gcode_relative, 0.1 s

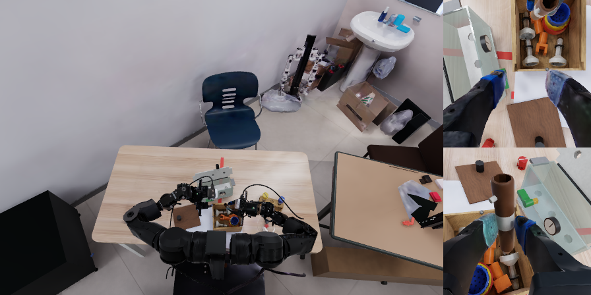R 246 -28 164, 19 89 -40, 98 -14 16, 16. L 258 55 202, 13 -56 -82, -99 -5 -13, 39. Camera -161 -4 1321, 54 1 -84, 4 -100 1

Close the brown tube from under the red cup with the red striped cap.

T1 G91 G1 X0.0 Y0.0 Z0.0 A0.0 B0.0 C0.0 S0.0
T2 G91 G1 X8.4 Y20.8 Z-13.3 A0.7 B1.0 C5.4 S48.1
